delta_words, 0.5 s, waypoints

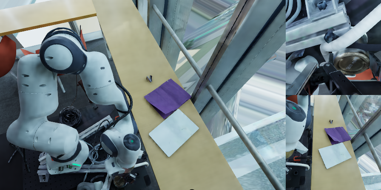R -118 943 50, -21 92 -33, 93 8 -37, 60. Camera 1107, 0 86 51, 100 0 0

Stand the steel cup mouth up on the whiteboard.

R right 7 up 79 near 1 tipaway 1 close 40
